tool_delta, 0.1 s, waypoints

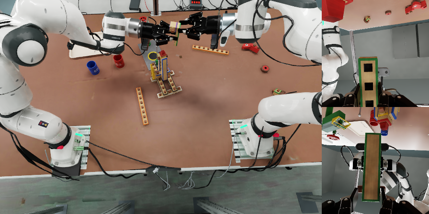R 87 613 660, -95 23 19, -17 9 -98, 43. L 68 672 665, 98 5 -17, 18 -8 98, 31. Camera 1030, -1 92 39, 100 1 0

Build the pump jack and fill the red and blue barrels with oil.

R499501500500500500499 L498501499500500500469
